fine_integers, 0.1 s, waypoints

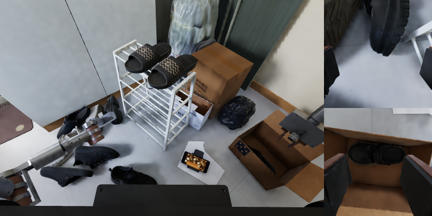R 453 -567 324, -16 21 -97, 80 60 0, 43. L 663 346 162, 57 7 -82, 45 -86 25, 72. Base. Camera 153 -1 990, 59 1 -81, 0 -100 0
45346,-56686,32370,-12909,-25998,-1704,4340,66340,34625,16220,27933,8008,9076,7189,0,0,0

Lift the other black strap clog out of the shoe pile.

45333,-56699,32358,-12997,-25924,-1655,4415,67343,32632,11767,27941,6523,10765,7170,-2,-1,0
